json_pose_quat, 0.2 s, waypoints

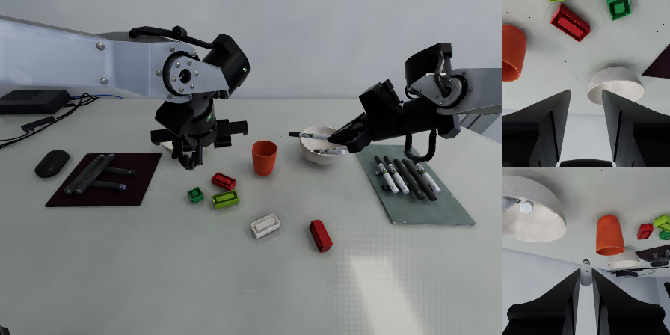R 415 -190 171, 49 56 -67, -75 66 1, 13. L 374 99 176, 55 11 -83, -20 98 0, 33. Camera 30 -1 463, 70 0 -71, 1 -100 0
{"right": {"position": [0.415, -0.190, 0.171], "rotation": [0.370, -0.375, 0.833, 0.172], "gripper": 0.013}, "left": {"position": [0.374, 0.099, 0.176], "rotation": [0.291, -0.098, 0.951, 0.031], "gripper": 0.033}}

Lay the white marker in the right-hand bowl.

{"right": {"position": [0.426, -0.226, 0.176], "rotation": [0.351, -0.331, 0.866, 0.131], "gripper": 0.000}, "left": {"position": [0.369, 0.102, 0.174], "rotation": [0.313, -0.023, 0.950, 0.006]}}
